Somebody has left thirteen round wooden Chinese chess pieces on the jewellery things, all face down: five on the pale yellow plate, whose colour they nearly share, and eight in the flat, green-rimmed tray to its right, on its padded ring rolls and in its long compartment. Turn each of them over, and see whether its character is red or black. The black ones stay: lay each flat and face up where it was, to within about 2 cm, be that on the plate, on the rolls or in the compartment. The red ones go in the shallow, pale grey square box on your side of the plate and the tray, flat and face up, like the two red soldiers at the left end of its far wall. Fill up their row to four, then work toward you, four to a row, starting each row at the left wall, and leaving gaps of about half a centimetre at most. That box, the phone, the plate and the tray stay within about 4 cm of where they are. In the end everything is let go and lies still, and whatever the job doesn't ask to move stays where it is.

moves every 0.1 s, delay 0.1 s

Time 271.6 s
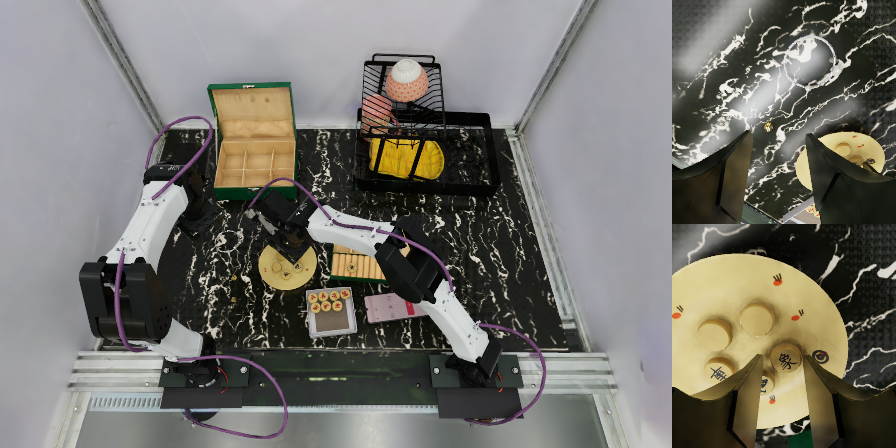C561 R472732365467592521556501583032 L420704367474593525566498575044

R497498502
R498499501
R499499501
R499491501
R499482501
R499470501
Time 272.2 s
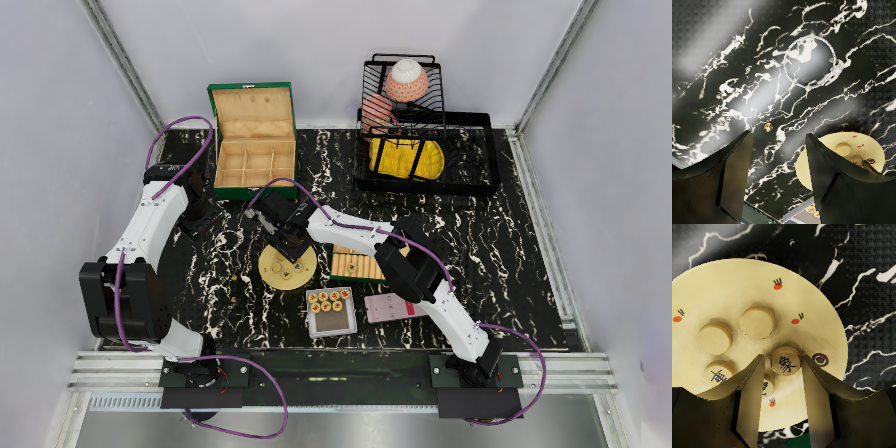C561 R471732366466591522556501583031 L420704367474593525566498575044

R500460500
R506459496501500504500 L502501500500501499492
R513463492503500507500 L504501500500502499492
R526456483508500519500 L522507496500509500494
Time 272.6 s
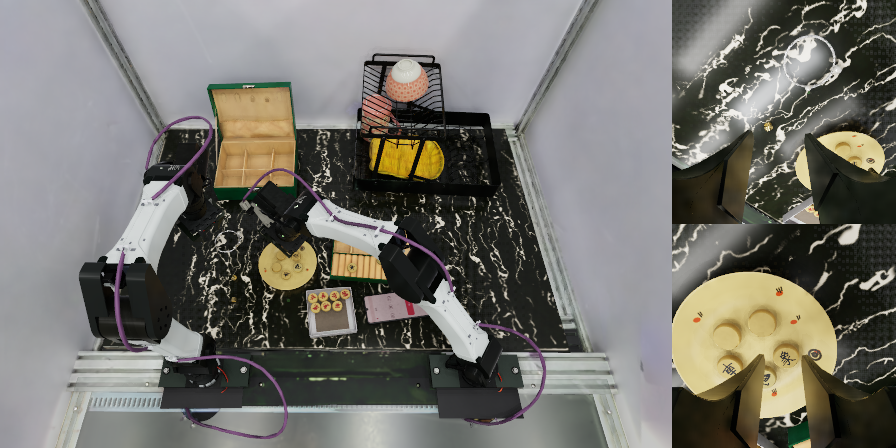C561 R471726366465591523556501583031 L420704367475594525566498575037

R530439479515500533500 L539512492500516500500
R531417479523501550500 L559520486500524500500
R523398486529501564500 L567525480500527500500
R518393488533501570500 L568524480501528500500
